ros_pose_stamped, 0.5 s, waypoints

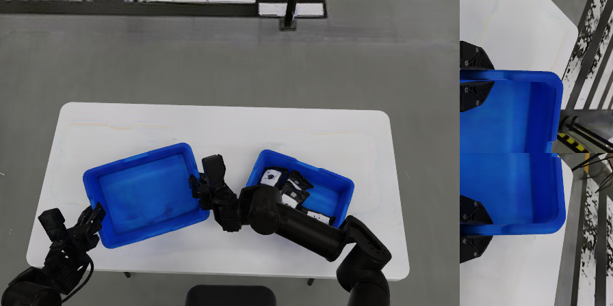R 492 102 170, 61 41 -68, 41 -89 -18, 14. L 392 384 168, 80 -2 -59, 19 -94 29, 14. Camera 44 -16 1341, 41 2 -91, 3 -100 0
right_pose: {position: {x: 0.4918, y: 0.1020, z: 0.1698}, orientation: {x: -0.902, y: -0.160, z: -0.365, w: 0.165}}
right_gripper: {position: 0.0137}
left_pose: {position: {x: 0.3923, y: 0.3844, z: 0.1682}, orientation: {x: 0.880, y: 0.152, z: 0.442, w: 0.089}}
left_gripper: {position: 0.0139}

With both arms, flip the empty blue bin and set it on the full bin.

right_pose: {position: {x: 0.5219, y: 0.0682, z: 0.2813}, orientation: {x: -0.761, y: -0.157, z: -0.613, w: 0.144}}
right_gripper: {position: 0.0000}
left_pose: {position: {x: 0.4508, y: 0.3554, z: 0.2489}, orientation: {x: 0.882, y: 0.044, z: 0.454, w: 0.119}}
left_gripper: {position: 0.0116}
